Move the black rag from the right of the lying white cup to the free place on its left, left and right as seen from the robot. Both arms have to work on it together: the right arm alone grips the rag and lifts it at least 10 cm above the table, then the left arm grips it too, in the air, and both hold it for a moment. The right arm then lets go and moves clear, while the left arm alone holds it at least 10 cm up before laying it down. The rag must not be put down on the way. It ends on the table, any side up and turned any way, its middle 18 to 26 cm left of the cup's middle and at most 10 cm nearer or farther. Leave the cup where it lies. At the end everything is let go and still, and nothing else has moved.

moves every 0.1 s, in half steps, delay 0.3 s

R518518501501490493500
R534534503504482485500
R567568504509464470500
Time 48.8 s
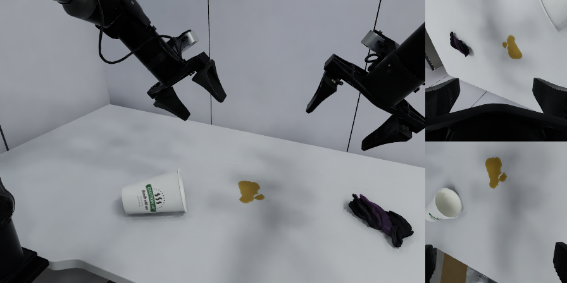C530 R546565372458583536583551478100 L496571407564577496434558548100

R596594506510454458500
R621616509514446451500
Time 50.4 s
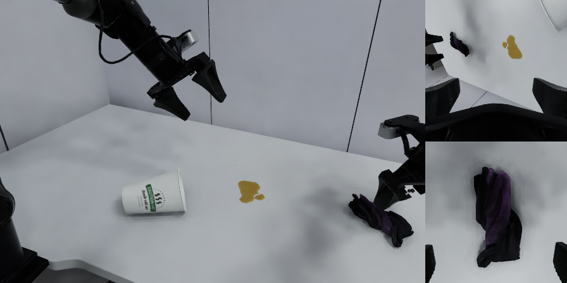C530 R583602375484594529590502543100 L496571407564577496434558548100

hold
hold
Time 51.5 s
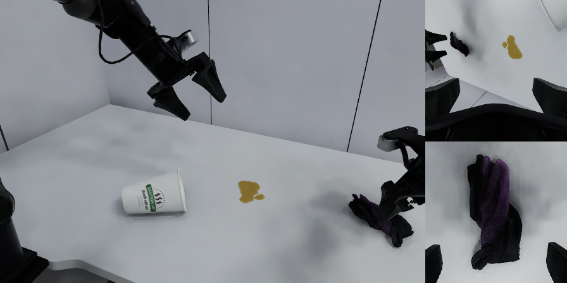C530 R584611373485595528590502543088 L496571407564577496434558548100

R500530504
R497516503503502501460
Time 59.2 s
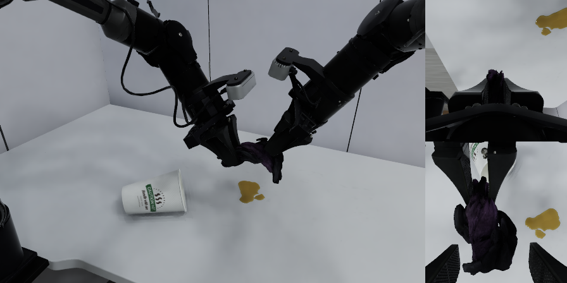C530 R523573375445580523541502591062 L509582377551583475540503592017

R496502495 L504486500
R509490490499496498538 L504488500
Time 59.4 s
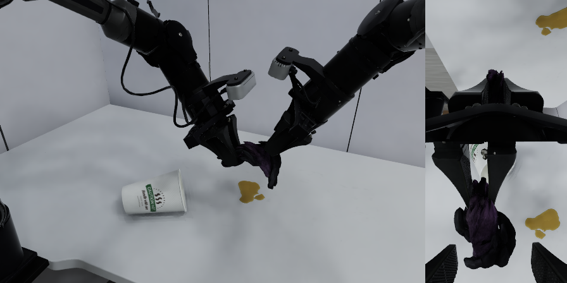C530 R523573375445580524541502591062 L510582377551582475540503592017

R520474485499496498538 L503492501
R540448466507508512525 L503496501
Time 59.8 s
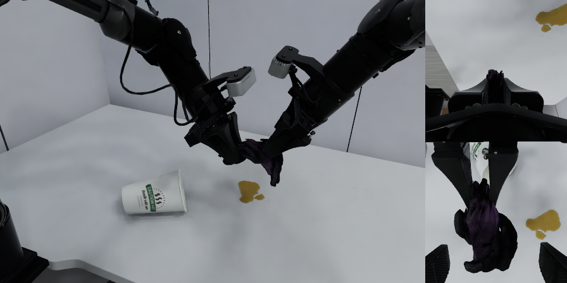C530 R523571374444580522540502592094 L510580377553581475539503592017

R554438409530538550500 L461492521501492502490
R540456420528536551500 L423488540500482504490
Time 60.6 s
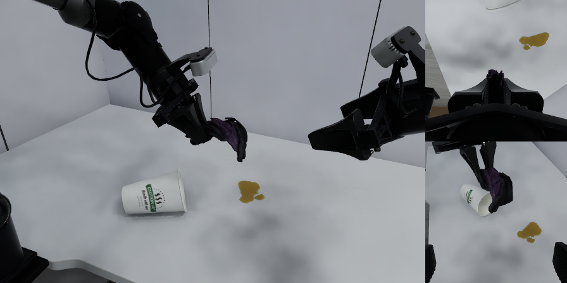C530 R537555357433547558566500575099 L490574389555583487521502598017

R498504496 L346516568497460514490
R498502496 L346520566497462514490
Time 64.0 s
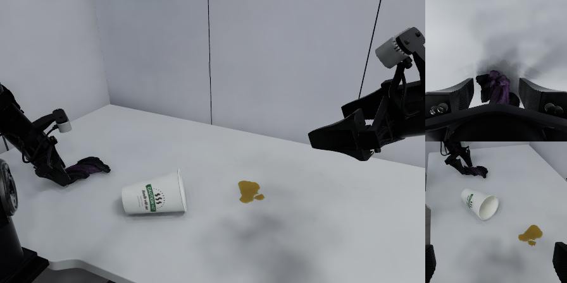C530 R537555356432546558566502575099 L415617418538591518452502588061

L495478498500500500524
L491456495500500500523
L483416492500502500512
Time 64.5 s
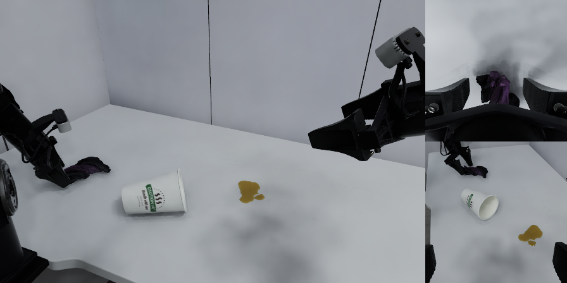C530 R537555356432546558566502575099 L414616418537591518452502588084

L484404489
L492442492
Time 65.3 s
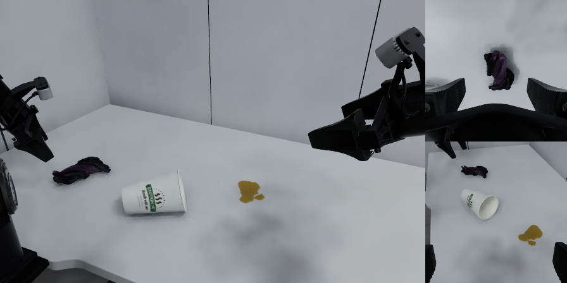C530 R537555356432546558566502575099 L410598416538591517453503588084

L501492502
hold
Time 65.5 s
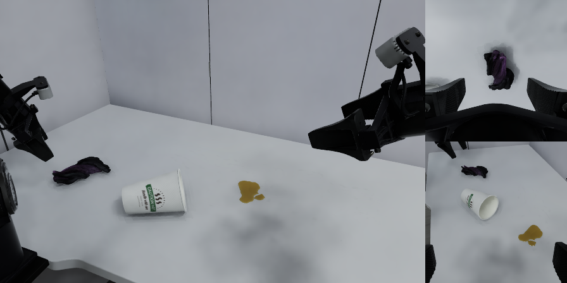C530 R537555356432546558566502575099 L410597416538591518453502588084

hold
hold
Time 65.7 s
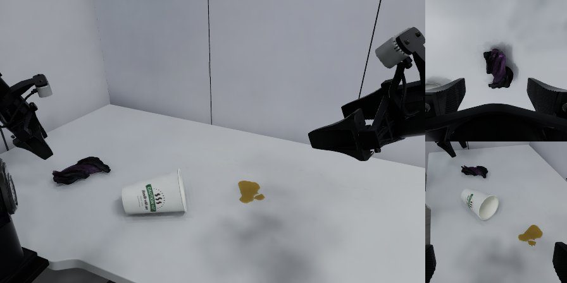C530 R537555356432546558566502575099 L410596416538591518453502588084

hold
hold
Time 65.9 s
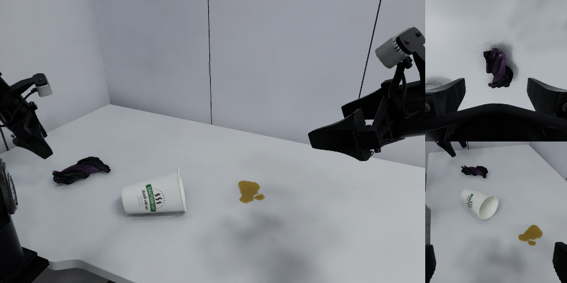C530 R537555356432546558566502575099 L410596416538591518453502588084

hold
hold
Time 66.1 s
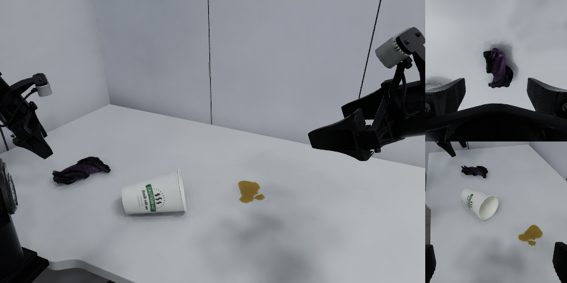C530 R537555356432546558566502575099 L410596416538591518453502588084

hold
hold
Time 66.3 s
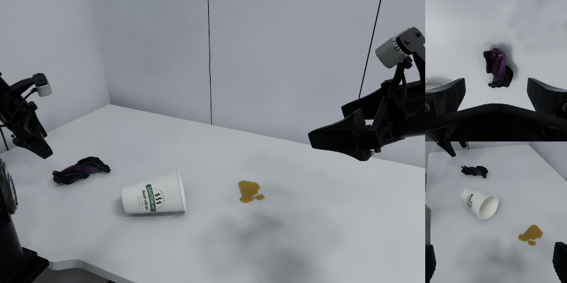C530 R537555356432546558566502575099 L410596416538591518453502588085

hold
hold
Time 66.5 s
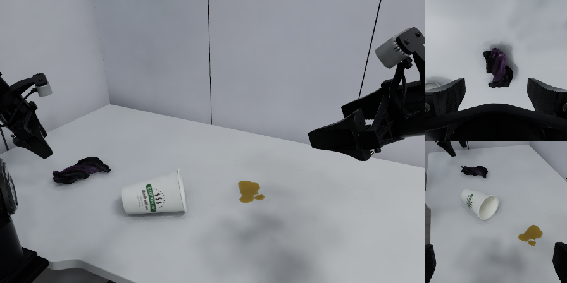C530 R537555356432546558566502575099 L410596416538591518453502588085

hold
hold
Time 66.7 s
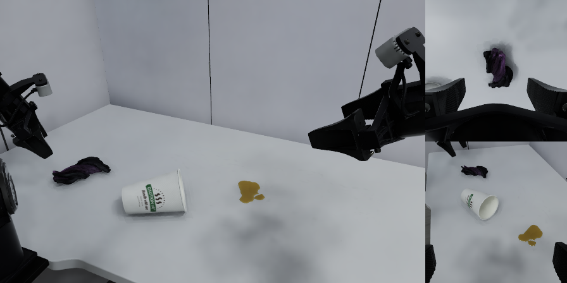C530 R537555356432546558566502575099 L410596416538591518453502588085

hold
hold
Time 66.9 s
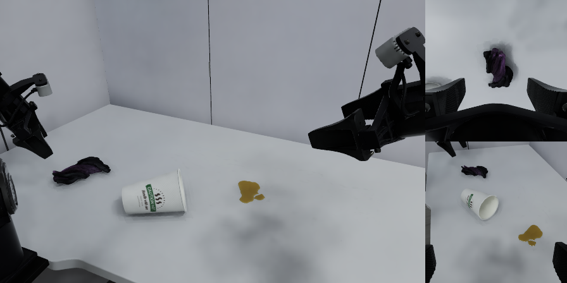C530 R537555356432546558566502575099 L410596416538591518453502588085

done
